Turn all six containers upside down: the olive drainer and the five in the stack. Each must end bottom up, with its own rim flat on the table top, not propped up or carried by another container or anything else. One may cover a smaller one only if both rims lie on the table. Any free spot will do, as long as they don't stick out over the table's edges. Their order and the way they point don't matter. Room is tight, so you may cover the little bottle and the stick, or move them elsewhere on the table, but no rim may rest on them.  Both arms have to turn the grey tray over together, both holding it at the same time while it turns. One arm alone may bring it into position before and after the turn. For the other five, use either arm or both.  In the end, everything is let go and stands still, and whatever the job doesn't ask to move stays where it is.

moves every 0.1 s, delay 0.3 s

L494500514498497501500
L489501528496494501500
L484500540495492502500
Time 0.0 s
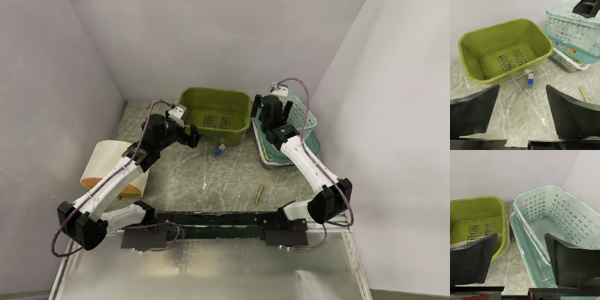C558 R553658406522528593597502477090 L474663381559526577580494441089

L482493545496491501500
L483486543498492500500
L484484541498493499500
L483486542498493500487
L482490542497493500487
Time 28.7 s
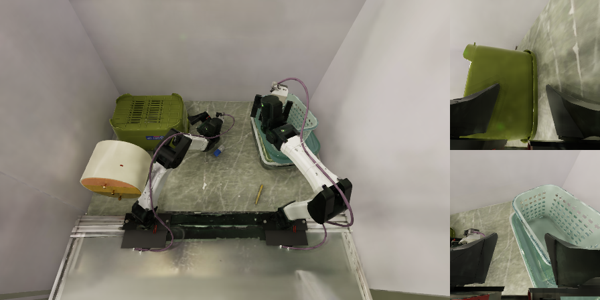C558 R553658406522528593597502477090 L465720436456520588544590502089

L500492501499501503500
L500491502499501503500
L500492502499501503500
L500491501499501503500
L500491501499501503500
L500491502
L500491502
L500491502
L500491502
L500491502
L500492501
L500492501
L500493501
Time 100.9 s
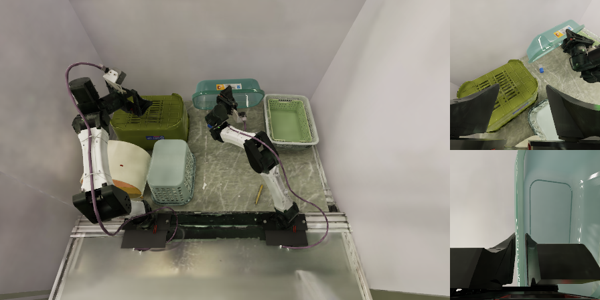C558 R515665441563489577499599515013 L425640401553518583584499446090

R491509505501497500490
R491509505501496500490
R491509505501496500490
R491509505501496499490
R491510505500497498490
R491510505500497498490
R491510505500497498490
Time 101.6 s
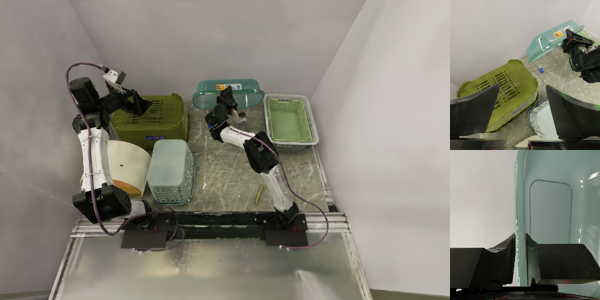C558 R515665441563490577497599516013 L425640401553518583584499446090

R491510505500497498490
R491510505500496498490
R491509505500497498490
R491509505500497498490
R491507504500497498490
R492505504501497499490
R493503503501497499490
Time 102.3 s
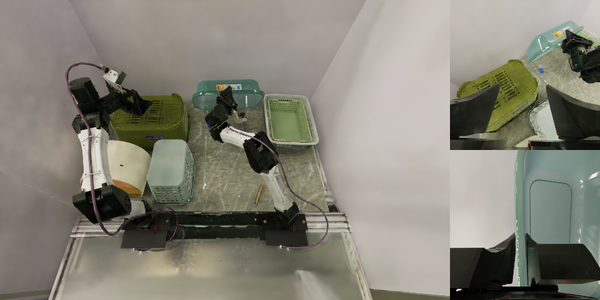C558 R515666441563490577497599516013 L425640401553518583584499446090

R493502503501497499490
R493502503501497499490
R493502503501497499490
R493502503501497499490
R493502503501497499490
R493516508501498500490
R494530513502499500490
R495526512
R496523508
R500513504504499502490
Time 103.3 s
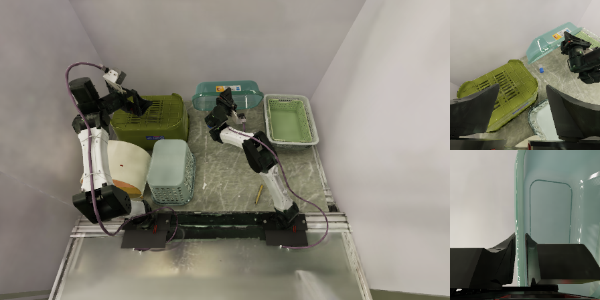C558 R514670442563490577498599514013 L425640401553518583584499446090

R502514496502500501490
R502519491
R502518491498500499490
R502519488496500498506
R502519487494501497500
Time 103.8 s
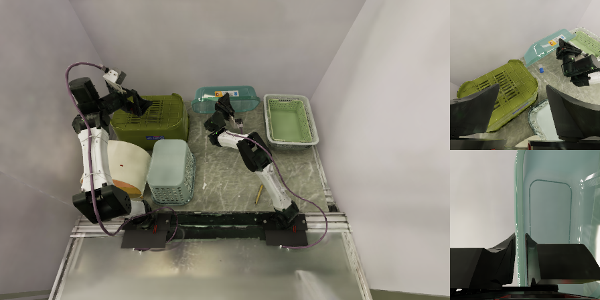C558 R513679443563489577496598518013 L425640401553518583584499446090

R502519486493501496500
R500517486492502496500
R500514487492502496500
R500511487492502496500
R500509487492502496500
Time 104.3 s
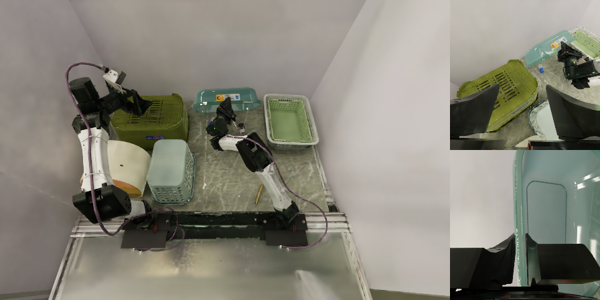C558 R514682440562487578494598521013 L425640401553518583584499446090

R501506486493502497500
R501502488494502497500
R500500491495502498500
R500497493496502498500
R500496494496502498500
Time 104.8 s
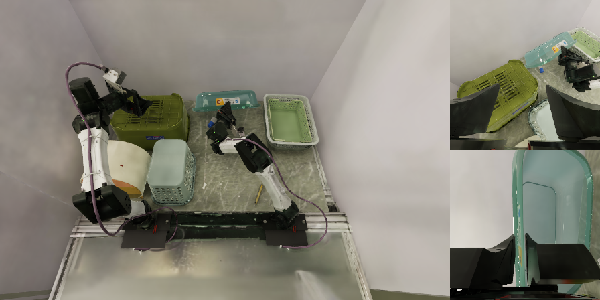C558 R514687437561489578496598517012 L425640401553518583584499446090

R500496494496502498500
R500496494496502498500
R500496494496502498500
R500496494496502498500
R500496494496502498500
R500496494496502498500
R500496494496502498500
R500495496497502499500
R500496498
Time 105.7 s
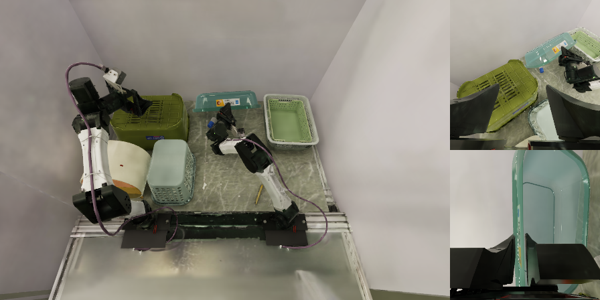C558 R514687436562489578496599516012 L425640401553518583584499446090

R500497500
R500497500
R500497500
R500496501
R500497501
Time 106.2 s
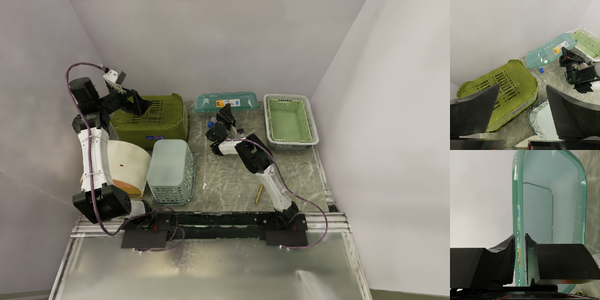C558 R514687435563491577498599514012 L425640401553518583584499446090

R500497501
R500497501
R499496501
R500496501
R500497501
R500496501
R500497500
R500497500
R500502495495493499514
R500508489490487498511
R499512485486481498523
R494511487486478502514
R490520490484476503525
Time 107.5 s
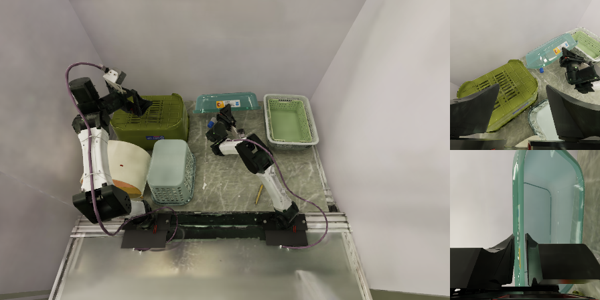C558 R515689434562493578500600509019 L425640401553518583584499446090

R491532491480477502515
R493540492478477502517
R495542493477478503508
R497542494477480504509
R499541495477481505505
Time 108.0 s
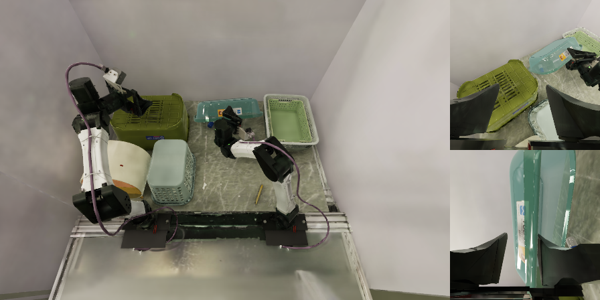C558 R515689427541507591502600491052 L425640401553518583584499446090

R498540494477481507500
R497541492477481507500
R498548490479485505500
R497557487481487503500
R497565484483491500500
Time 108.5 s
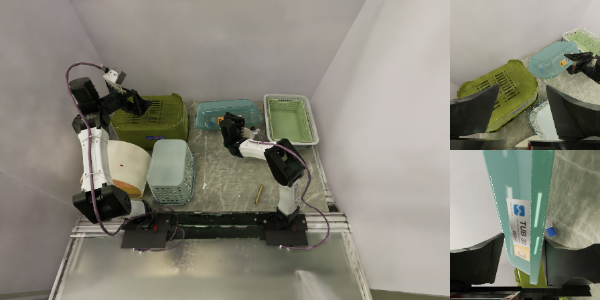C558 R513698424519529594504595470063 L425640401553518583584499446090

R500570482485494498500
R502565485488497497500
R502552491493500500500
R500533501498501502500
R496518508501502504500
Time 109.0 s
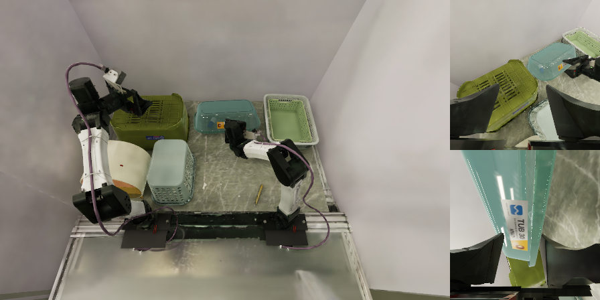C558 R513710419504544590505589456064 L425640401553518583584499446090

R491508523503502505500
R487504534503502505500
R484500542502502505500
R485499543501502505500
R494511526492502502500
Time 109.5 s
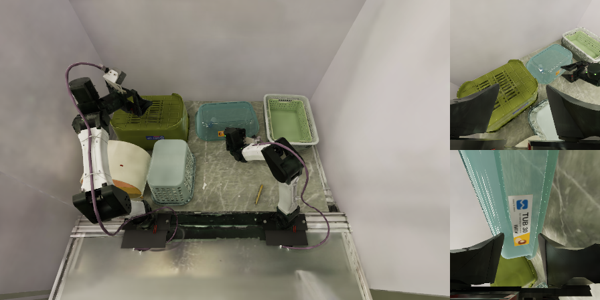C558 R513722418505550586509586450063 L425640401553518583584499446090

R502524511484502500500
R506529501483502499500
R507526495487502500500
R508526491490503499500
R509525488491502499500
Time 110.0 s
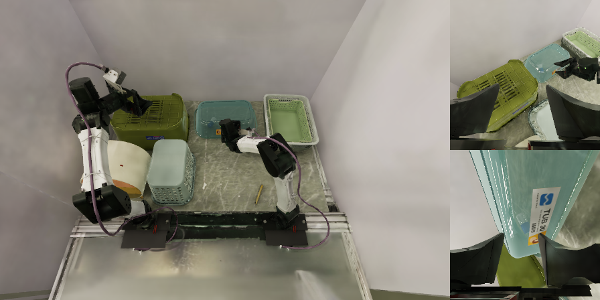C558 R507719427503552585507585448063 L425640401553518583584499446090

R510525486491502498500
R513524484491502497500
R512524483492502497500
R511524482492502497500
R509523484493502497500
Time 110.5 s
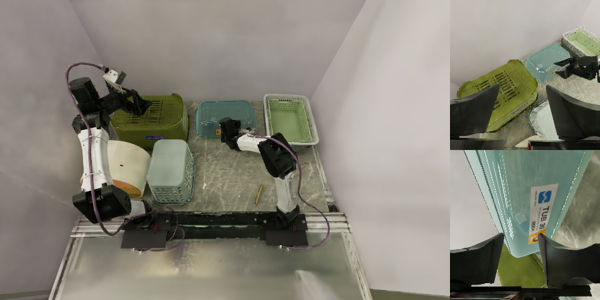C558 R507719427502555583505583445063 L425640401553518583584499446090

R508523487493502497500
R507524489493502497500
R506523491494502497500
R506523491494502497500
R507523491494502497500
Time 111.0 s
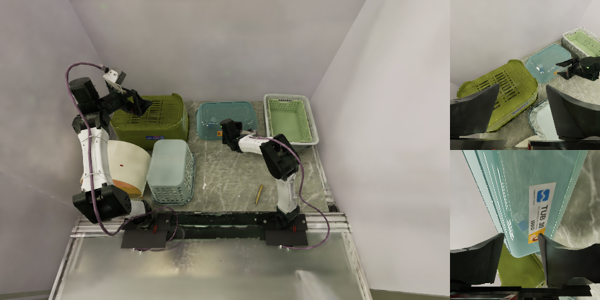C558 R508719424503556583504583444063 L425640401553518583584499446090

R507523491494502497500
R507523491494502497500
R506523491494501497500
R506523491494501497500
R506523491494501496500
R507523491493501496500
R506523491493501496500
R507523491493501496500
R506523491493501496500
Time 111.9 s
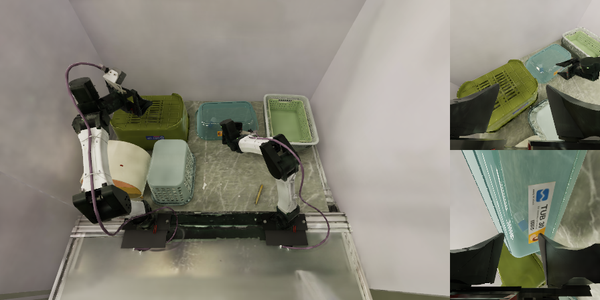C558 R508719424503556583503583444063 L425640401553518583584499446090

R507523491493501496500
R506523491493501496500
R507523491493501496500
R507522491493501496500
R507522491493501495500
R506523491493501495500
R506522491493501495500
R507523491493501495500
R507523491493501495500
R506522491493501495500
R507522491493501495500
R507512491493501495500
R507501491493501495500
R507493489494501495500
R506485489495501496500
R504486480497501498482
R503488473500501500482
R499499480502502501469
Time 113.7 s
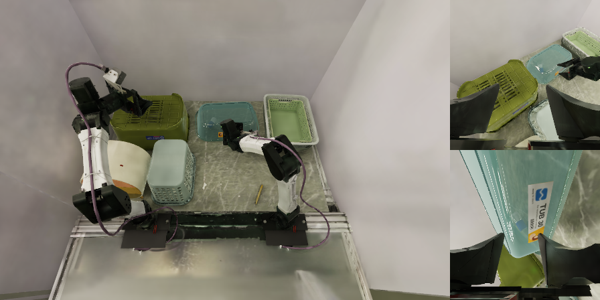C558 R510719421504560580505580440063 L425640401553518583584499446090

R497514490502503501481
R494524505503504502470
R493531510504505502481
R492529518503505502485
R491520525504504502500
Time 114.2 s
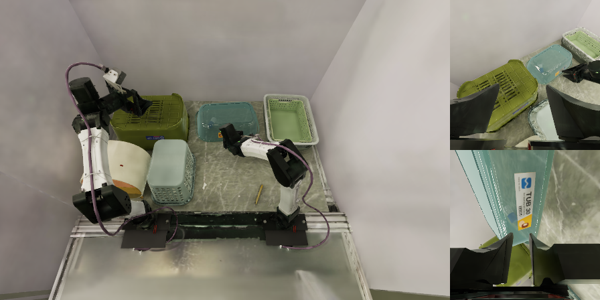C558 R509718411503563578510577437025 L425640401553518583584499446090

R491505536505504503500
R489492544507504505500
R490487542508504505500
R495491537506503504500
R497496532504503502500
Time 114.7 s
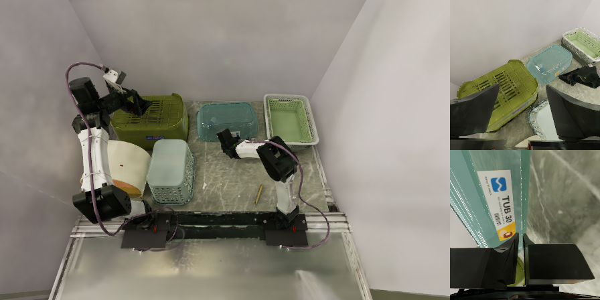C558 R507729413505565576511575435006 L425640401553518583584499446090

R497498530503502502500
R498498528503502502500
R500500522502502501500
R500501521
R499502521
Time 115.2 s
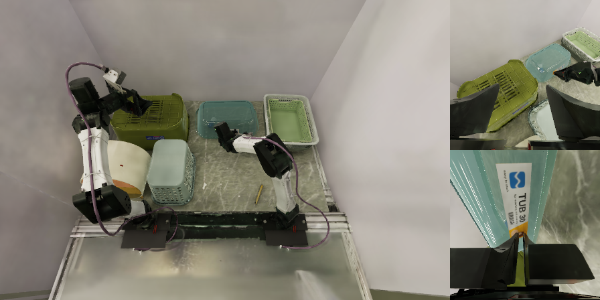C558 R504726422504562578508578438006 L425640401553518583584499446090

R499502522
R500502523
R501502520
R502502518
R503503515
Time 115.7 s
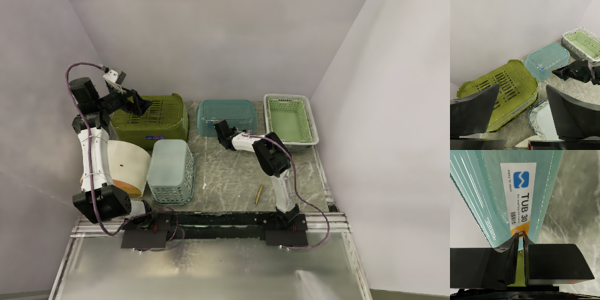C558 R503726425505562579508578438006 L425640401553518583584499446090

R502503514
R502502514
R502502514502502502500
R502502514502502502500
R502502514502502502500
R502502514502502502500
R502502514502502502500
R502502513
R500499510
